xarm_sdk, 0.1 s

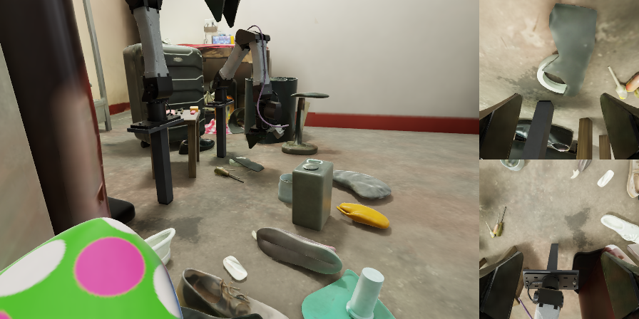R 270 -317 609, 47 1 -88, 1 -100 -1, 87. L 232 162 138, 3 14 -99, -20 -97 -15, 86. Camera 545 -1024 490, -30 89 -34, 95 32 0
right.set_servo_cartesian([269.9, -317.2, 608.9, -179.6, -27.9, 0.5])
right.set_gripper_position(850)
left.set_servo_cartesian([232.5, 162.0, 137.6, -171.6, 0.2, -11.9])
left.set_gripper_position(840)

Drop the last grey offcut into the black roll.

right.set_servo_cartesian([269.7, -317.2, 609.0, -179.5, -27.9, 0.4])
left.set_servo_cartesian([229.4, 155.6, 124.5, -171.6, 0.2, -12.8])
left.set_gripper_position(846)
